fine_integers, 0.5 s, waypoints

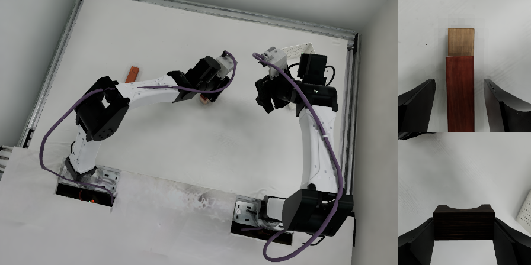R 342 -221 206, 41 48 -78, 75 -66 -1, 59. L 406 -51 52, 56 -40 -72, -58 -81 0, 51. Camera -31 -84 998, 26 5 -96, 21 -98 0
34179,-22120,20600,-24782,-11206,-8733,5882,40599,-5115,5196,25902,-8264,10421,5074

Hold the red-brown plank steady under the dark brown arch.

34158,-22121,20592,-24784,-11202,-8719,4289,38232,-3326,8429,23642,-7540,13659,5158
